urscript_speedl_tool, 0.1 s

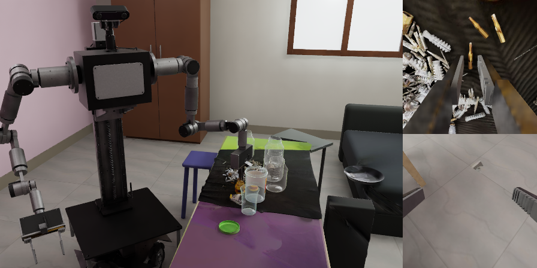R -583 908 1118, 40 64 -66, -86 1 -51, 92. L 203 843 1621, 1 100 0, -54 0 -84, 15. Base. Camera 860, 0 34 94, 100 0 0

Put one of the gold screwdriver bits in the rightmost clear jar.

speedl(in_tool([0.000, 0.000, 0.000, 0.00, 0.00, 0.00]), a=5) # right
rq_move(0) # right
speedl(in_tool([0.002, 0.000, 0.009, 0.00, 0.00, 0.00]), a=5) # left
rq_move(213) # left
set_base([0.000, 0.000, 0.00])
